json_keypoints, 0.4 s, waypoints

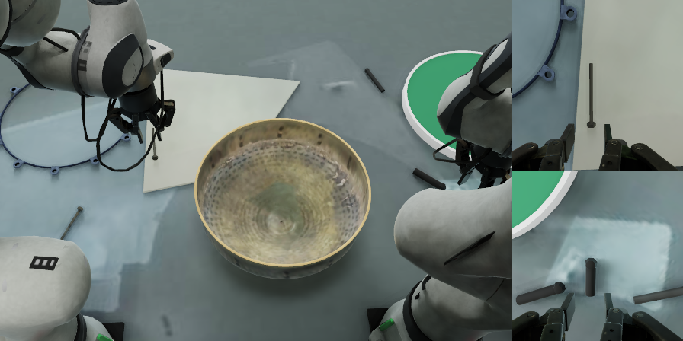R 278 -467 74, -1 1 -100, -89 -45 0, 36. L 449 197 74, -1 -1 -100, 14 -99 1, 36. Camera -225 -5 887, 57 -3 -82, -5 -100 0
{"right": {"points": [279.0, -468.4, 194.0, 303.4, -454.7, 73.9, 253.2, -480.2, 74.0]}, "left": {"points": [449.9, 198.3, 193.9, 452.9, 169.3, 74.2, 445.1, 224.7, 73.6]}}

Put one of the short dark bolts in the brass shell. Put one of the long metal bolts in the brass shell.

{"right": {"points": [280.1, -470.4, 193.0, 305.4, -457.3, 73.1, 255.0, -481.6, 72.9]}, "left": {"points": [454.3, 197.3, 192.0, 458.7, 169.1, 72.1, 450.7, 224.9, 71.9]}}
